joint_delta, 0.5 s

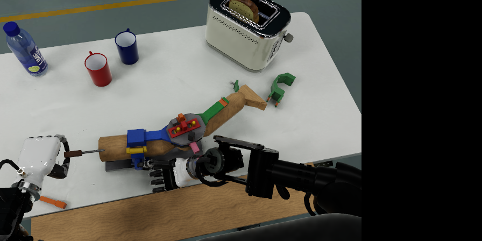R joints 54 -4 14 70 27 -26 -26, 387 94 78, 57 82 5, 7 0 -100, 19, tips -58 127 175, -65 171 193, -64 126 142, -82 132 131, -102 138 120. L joints -1 35 -80 -113 126 -24 17, 425 261 145, 26 -42 -87, 95 -4 31, 13, tips 20 128 183, 22 179 192, 28 136 142, 50 141 136, 71 145 129. Camera 98 30 867, 46 -8 -89, -17 -99 0

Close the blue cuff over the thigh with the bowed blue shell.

R500500500501500499502481t500500500i500500500 L492454556508549519529487t500500500i500500500m500500500r500500500
